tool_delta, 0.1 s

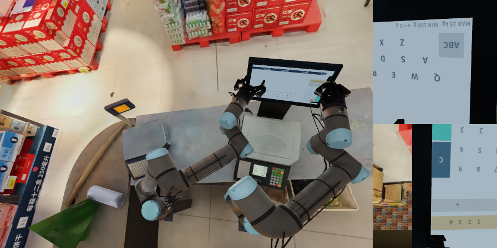R 453 833 473, 22 20 95, -97 -3 23, 0. L 156 886 563, 53 19 82, -85 10 52, 88. Camera 1398, -22 91 35, 97 24 0

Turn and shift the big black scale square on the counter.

R502498503504502502500 L501505513504502501499
